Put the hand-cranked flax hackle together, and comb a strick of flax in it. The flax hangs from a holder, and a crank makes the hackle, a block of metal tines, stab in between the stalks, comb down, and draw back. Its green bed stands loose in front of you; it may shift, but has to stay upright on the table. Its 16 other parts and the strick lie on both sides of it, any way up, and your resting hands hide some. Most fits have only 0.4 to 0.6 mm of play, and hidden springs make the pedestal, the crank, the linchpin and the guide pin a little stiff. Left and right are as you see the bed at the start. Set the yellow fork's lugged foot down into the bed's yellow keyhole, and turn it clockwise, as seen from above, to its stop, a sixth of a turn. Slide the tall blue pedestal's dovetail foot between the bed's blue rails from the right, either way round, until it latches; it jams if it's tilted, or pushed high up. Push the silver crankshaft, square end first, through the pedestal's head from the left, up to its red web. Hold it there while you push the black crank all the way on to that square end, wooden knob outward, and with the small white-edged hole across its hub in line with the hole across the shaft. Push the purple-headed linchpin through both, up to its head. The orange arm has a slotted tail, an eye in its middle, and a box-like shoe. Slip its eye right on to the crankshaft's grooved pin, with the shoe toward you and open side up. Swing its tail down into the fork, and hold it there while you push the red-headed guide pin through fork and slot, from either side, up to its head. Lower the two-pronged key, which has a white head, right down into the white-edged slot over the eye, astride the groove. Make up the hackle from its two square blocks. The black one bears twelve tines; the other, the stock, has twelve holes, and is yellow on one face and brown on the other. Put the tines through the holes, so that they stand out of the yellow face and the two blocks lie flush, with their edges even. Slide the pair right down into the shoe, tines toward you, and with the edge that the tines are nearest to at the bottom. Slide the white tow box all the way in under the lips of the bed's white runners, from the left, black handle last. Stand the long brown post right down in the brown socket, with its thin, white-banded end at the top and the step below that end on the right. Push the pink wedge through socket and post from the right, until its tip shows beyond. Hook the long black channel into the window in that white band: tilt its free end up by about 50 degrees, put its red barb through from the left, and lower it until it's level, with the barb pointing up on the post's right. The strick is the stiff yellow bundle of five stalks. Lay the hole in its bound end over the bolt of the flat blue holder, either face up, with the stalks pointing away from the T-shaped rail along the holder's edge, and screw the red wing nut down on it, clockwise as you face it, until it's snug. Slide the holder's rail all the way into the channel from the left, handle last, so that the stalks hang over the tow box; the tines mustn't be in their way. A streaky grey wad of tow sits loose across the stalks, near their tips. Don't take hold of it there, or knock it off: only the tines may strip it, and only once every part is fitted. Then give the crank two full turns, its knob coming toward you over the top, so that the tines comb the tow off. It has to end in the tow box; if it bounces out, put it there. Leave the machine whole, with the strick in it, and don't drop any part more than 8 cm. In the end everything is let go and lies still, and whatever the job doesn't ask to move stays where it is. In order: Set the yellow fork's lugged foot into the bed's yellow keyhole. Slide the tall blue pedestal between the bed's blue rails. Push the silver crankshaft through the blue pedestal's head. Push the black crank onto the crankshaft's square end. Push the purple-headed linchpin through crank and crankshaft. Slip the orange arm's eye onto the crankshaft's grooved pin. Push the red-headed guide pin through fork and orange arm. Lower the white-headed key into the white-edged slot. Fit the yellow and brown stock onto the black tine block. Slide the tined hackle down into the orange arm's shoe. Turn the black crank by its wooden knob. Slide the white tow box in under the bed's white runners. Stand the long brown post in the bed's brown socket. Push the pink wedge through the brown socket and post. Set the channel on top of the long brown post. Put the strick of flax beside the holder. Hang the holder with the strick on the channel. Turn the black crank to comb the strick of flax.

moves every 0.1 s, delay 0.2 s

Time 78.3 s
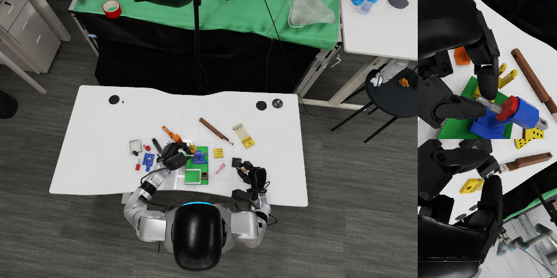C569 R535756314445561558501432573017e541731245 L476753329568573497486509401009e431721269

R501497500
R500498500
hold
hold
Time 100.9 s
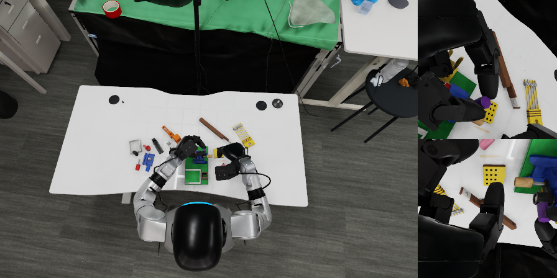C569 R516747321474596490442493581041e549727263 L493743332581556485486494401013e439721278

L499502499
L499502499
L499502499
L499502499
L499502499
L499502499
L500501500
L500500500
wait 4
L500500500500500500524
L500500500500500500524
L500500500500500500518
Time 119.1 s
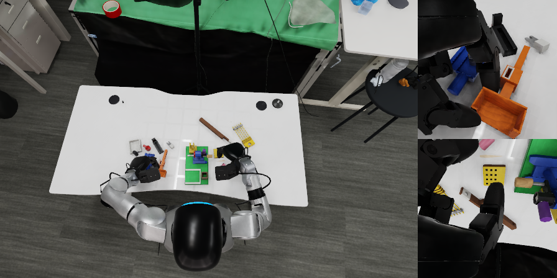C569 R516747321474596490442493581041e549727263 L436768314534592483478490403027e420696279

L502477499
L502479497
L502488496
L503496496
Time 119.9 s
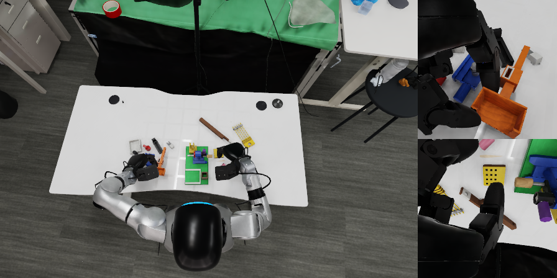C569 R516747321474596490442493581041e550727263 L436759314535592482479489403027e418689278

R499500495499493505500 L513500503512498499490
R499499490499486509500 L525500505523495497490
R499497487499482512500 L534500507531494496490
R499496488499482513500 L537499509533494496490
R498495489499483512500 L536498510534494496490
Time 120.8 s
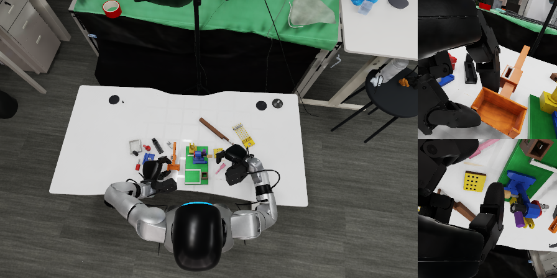C569 R515746315461590478423481561041e554724265 L456760318539582542492549413027e423705278

L523496511518496500490
L516494509509499501490
L507497503504500500490
L502499500
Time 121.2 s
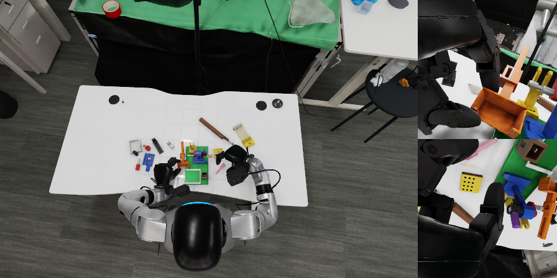C569 R515746314461589478422481560041e554723265 L465761320538570561497567426027e429716274

L503500498
L504499498
L504499497
L504499498
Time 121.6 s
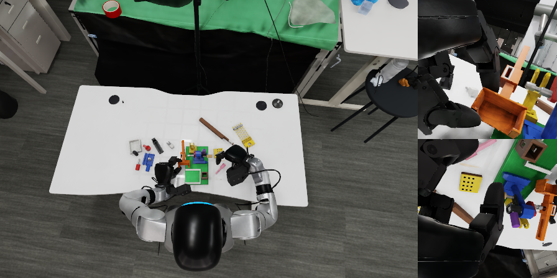C569 R515746314461589477422481560041e554723265 L464761321537569562496568427027e429716274

L502500498
L501500499
hold
hold
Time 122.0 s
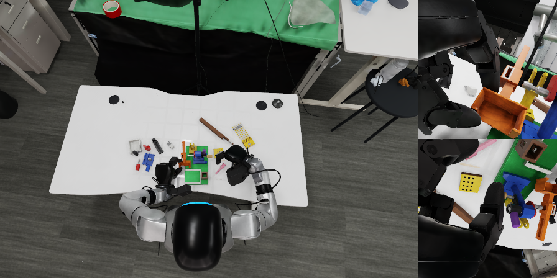C569 R515746314461589477422481560041e554723265 L465761320538569562497568427027e429717274

hold
L503499500500500502490
L506499501499500503490
L506499501499500503490
L506500501e501505493
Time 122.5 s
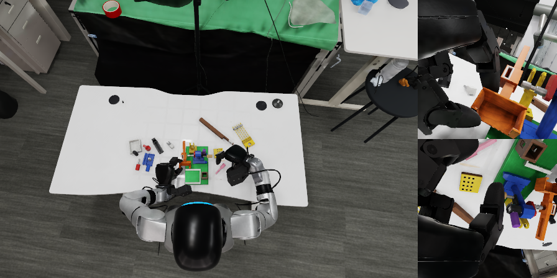C569 R515746314461589477422481560041e554723265 L466761320537569562496568427027e429717273

L507501501e501507490
L507498502
L508499502
L508500501
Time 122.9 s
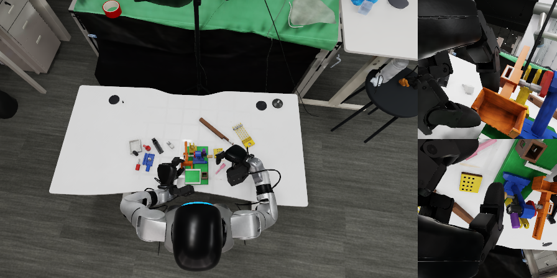C569 R515746314461589477422481560041e554723265 L469761320536570561495567426027e430718272

L507500500
L506500500e503508489
L507500500e503509487
L507499502
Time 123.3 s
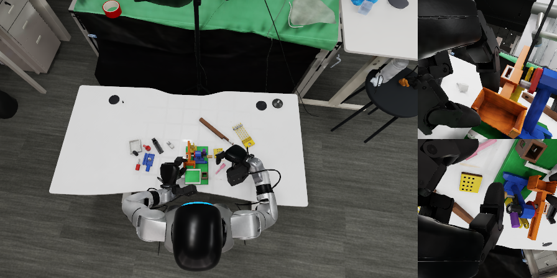C569 R515746314461589477422481560041e554723265 L471761320536570561495567426027e431720271

L508499502
L508500500
L507500500
L504500500e503505493
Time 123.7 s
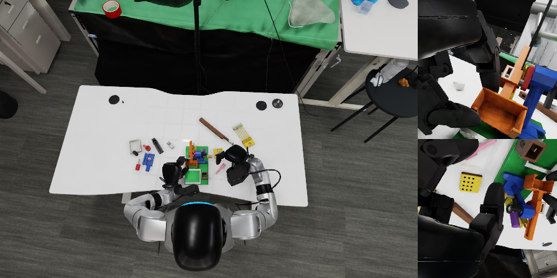C569 R515746314461589477422481560041e554723265 L473761320536570561495567426027e433722268

L503500500e502504493
hold
hold
hold
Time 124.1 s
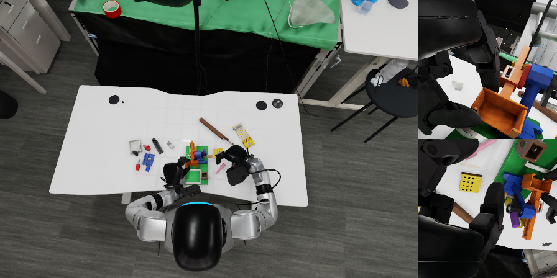C569 R515746314461589477422481560041e554723265 L474761320536570562495567426027e433723267

hold
L501500499500501500514
L501500499500501500514
L501500499500501500511
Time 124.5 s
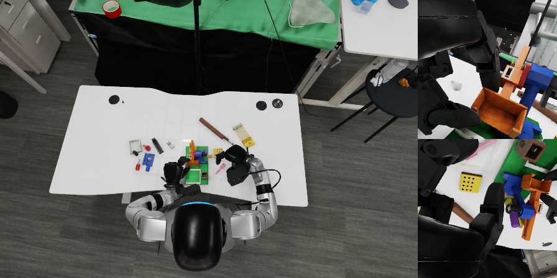C569 R515746314461589477422481560041e554723265 L474761321536570562495567426027e433723267

L500500499500500500507
L500500499500500500506
L500500500500500500505
L500500500500500500505
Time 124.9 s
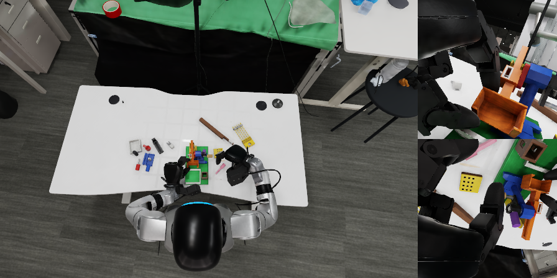C569 R515746314461589477422481560041e554723265 L475761320536570561495567426030e433723267

L495497497500500500505
L490493495500500500505
L488491493500500500505
L489491494500500500505
L494494496500500500505e494499490
L498497499500499499505e498502492
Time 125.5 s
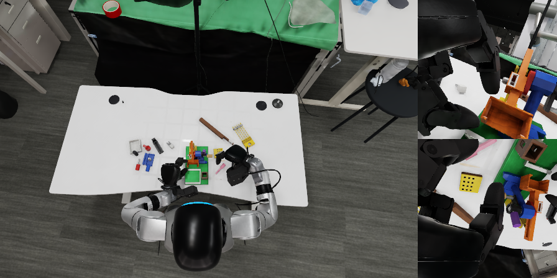C569 R515746314461589477422481560041e554723265 L471758318536571561494567426030e430721265

L499498502501499500505
L499498503501500500505
L499499502500500500505
L499499502500500500505
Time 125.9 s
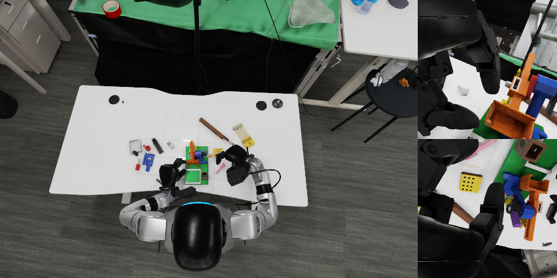C569 R515746314461589477422481560041e554723265 L470758317537570561494567426030e429721263

L498499502501499501505
L499500501501500500505
L499500501500500500505
L500500500500500500505
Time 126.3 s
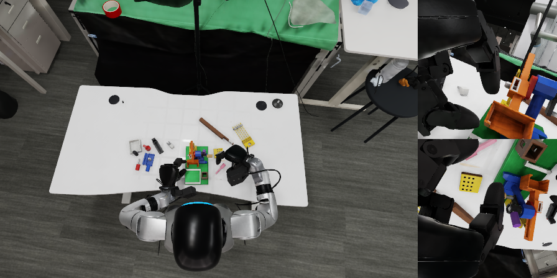C569 R515746314461589477422481560041e554723265 L470758318536570561494567426030e429721263

L500499500500500500505
L500500500500500500505
L500500500500500500505
L500500500500500500505
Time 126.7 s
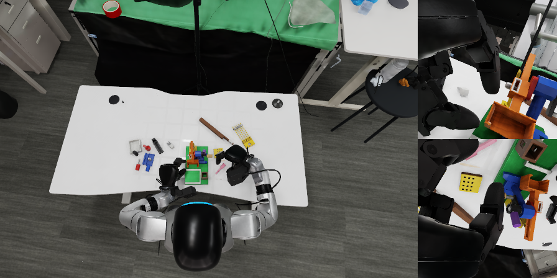C569 R515746314461589477422481560041e554723265 L470758318537570561494567426031e428721263

L487500499494491496496
L473500498488481492500
L464501498483475488500
L463500500483474487500
L462499501483474487500e495499481
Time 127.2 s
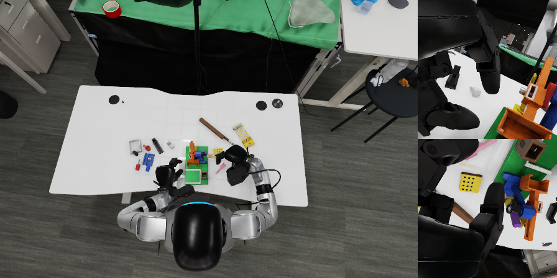C569 R515746314461589477422481560041e554723265 L463758317531575559512558420031e427720260

L462499500483473487500e497500482
L460498501484473488500
L461497502484473488500
L460499500483473488500
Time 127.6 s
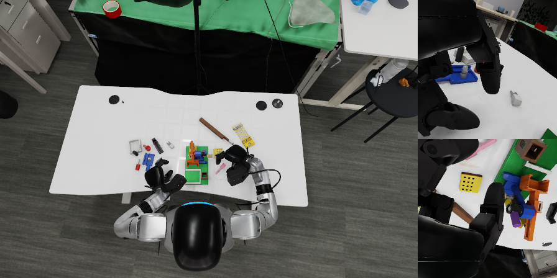C569 R515746314461589477422481560041e554723265 L449758317525582552546537420031e425719254

L460500499483473487500
L461501498483474487500
L461501497483474487500
L460501497483473487500
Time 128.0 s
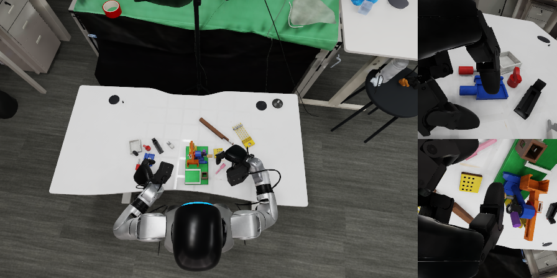C569 R515746314461589477422481560041e554723265 L436758317522588543574514434031e425719254

L459500497482473487500
L459504497482473488500
L460509496482473488500
L467516495485477489500
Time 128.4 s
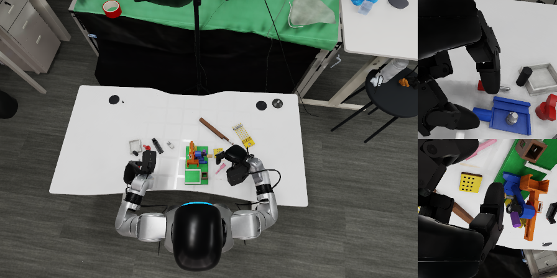C569 R515746314461589477422481560041e554723265 L422757317523592532591492460031e425719259

L472520494487481491500
L484515495492489495500
L492507497497495498500
L496501499
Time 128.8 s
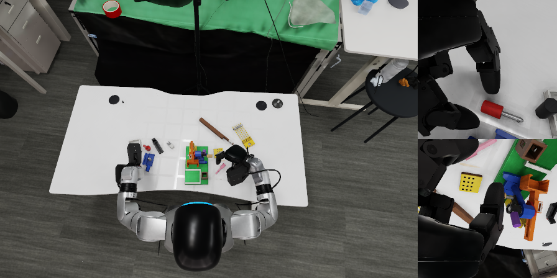C569 R515746314461589477422481560041e554723265 L413763316527593523596476484031e426718266

L498500500
L497500499
L497499499
hold
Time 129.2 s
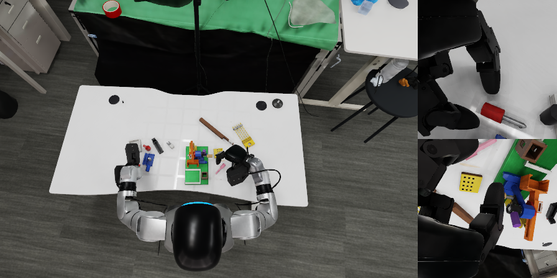C569 R515746314461589477422481560041e554723265 L412763316527593524596476485031e426717266

hold
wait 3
L502507502
L504515504
L504517505
